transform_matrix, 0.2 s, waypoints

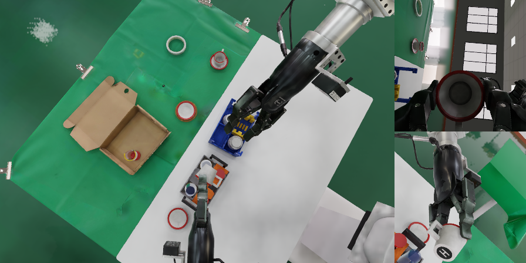R 356 -32 401, 13 84 -53, 73 28 62, 68. L 359 111 292, 51 -86 -5, 9 -1 100, 55. Camera 402 84 886, 8 -13 -99, -83 -55 0
right matrix: -0.667 0.734 0.126 0.356 0.467 0.281 0.839 -0.032 0.580 0.618 -0.530 0.401; gripper: 0.068
left matrix: 0.853 0.092 0.513 0.359 0.516 -0.007 -0.857 0.111 -0.075 0.996 -0.054 0.292; gripper: 0.055

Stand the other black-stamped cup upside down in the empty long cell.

right matrix: -0.664 0.737 0.123 0.354 0.467 0.281 0.838 -0.032 0.584 0.614 -0.531 0.402; gripper: 0.067
left matrix: 0.853 0.159 0.497 0.361 0.480 0.137 -0.867 0.091 -0.206 0.978 0.041 0.313; gripper: 0.041
